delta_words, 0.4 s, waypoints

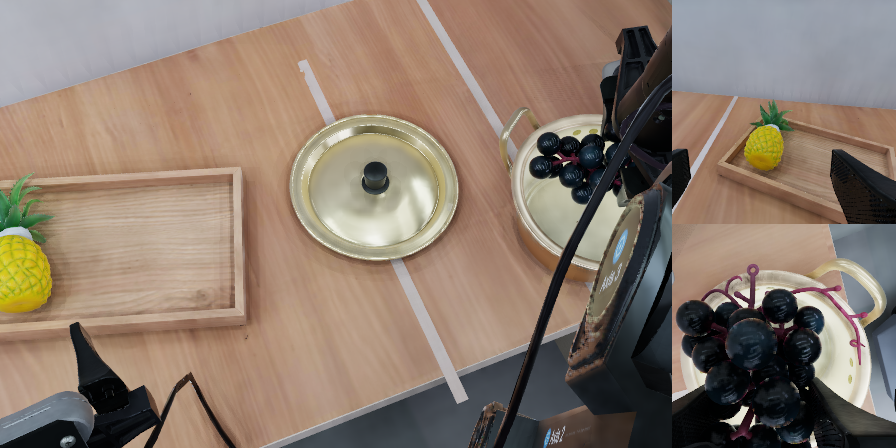R 247 536 333, 5 99 11, 8 10 -99, 57. L -220 501 143, -39 28 88, 90 -6 42, 92. Camera 654, 0 89 46, 100 0 0

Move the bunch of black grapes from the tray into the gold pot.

R left 2 down 36 tipaway 0 close 5 L right 0
